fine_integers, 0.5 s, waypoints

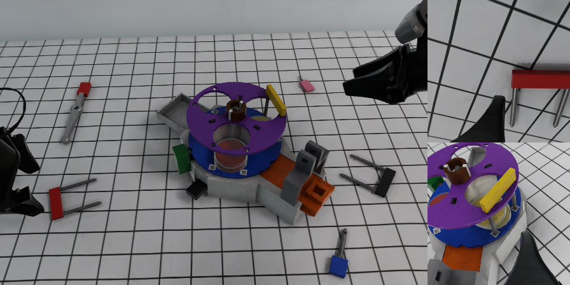R 454 -162 189, 37 76 -53, 82 -53 -20, 43. L 355 349 63, 9 -23 -97, 94 35 1, 78. Camera 17 48 581, 64 1 -77, -1 -100 -2
45386,-16226,18922,-20943,-9939,-10011,4254,35482,34864,6314,16751,24025,-1994,7823

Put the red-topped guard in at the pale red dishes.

45407,-16223,18927,-20940,-9932,-10015,4242,35935,33347,1209,16896,23833,-2005,7926
